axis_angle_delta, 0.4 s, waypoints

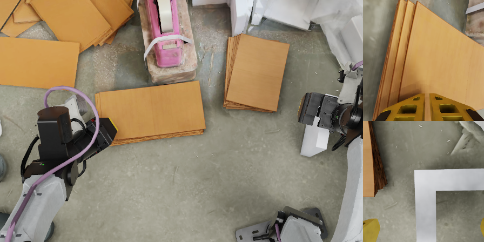R 210 -381 144, 29 -16 -94, -49 -87 0, 94. L 335 82 44, 41 -54 -73, 8 -78 62, 4. Camera 100 -26 953, 22 -6 -97, -27 -96 0

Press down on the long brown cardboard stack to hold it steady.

right position: -0.3 -0.1 -0.4; rotation: -0.07 0.43 -0.90 0.9
left position: 0.2 -0.8 -1.2; rotation: -0.83 -0.38 -0.40 2.3; gripper: 0.3
